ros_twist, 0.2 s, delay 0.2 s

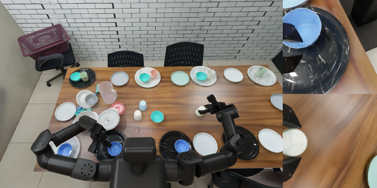R 519 -550 72, 40 31 -86, 61 -79 0, 66. L 221 248 69, -9 -20 -97, 36 90 -22, 28. Camera -89 -24 1273, 55 0 -84, -1 -100 -1

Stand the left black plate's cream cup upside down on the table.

right_twist: {linear: {x: 0.002, y: 0.001, z: 0.002}, angular: {x: 0.00, y: -0.01, z: 0.01}}
right_gripper: {position: 0.090}
left_twist: {linear: {x: -0.001, y: -0.003, z: -0.013}, angular: {x: 0.00, y: 0.00, z: 0.00}}
left_gripper: {position: 0.000}
